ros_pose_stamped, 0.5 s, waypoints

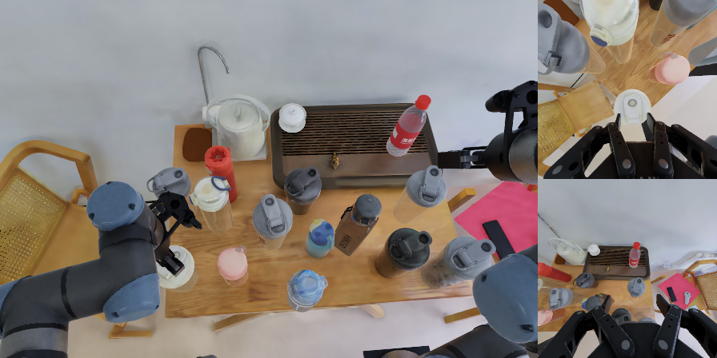R 371 -365 417, 49 -1 -87, 0 -100 1, 88. L 291 223 185, 0 0 -100, -70 -71 0, 55. Camera 63 13 997, 45 -3 -89, -7 -100 0
right_pose: {position: {x: 0.3715, y: -0.3650, z: 0.4172}, orientation: {x: 0.967, y: 0.001, z: 0.253, w: 0.006}}
right_gripper: {position: 0.0876}
left_pose: {position: {x: 0.2911, y: 0.2227, z: 0.1849}, orientation: {x: -0.925, y: 0.380, z: 0.000, w: 0.000}}
left_gripper: {position: 0.0546}

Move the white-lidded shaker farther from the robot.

left_pose: {position: {x: 0.2909, y: 0.2227, z: 0.1761}, orientation: {x: -0.934, y: 0.356, z: 0.000, w: 0.000}}
left_gripper: {position: 0.0550}
